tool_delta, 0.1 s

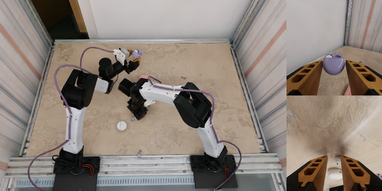R -33 931 420, -11 99 -5, 62 3 -78, 29. L -38 796 691, 75 -7 65, 65 -2 -76, 49. Camera 950, 0 87 50, 100 -1 0

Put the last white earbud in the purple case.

R496512507495498498501 L500500500500500500457
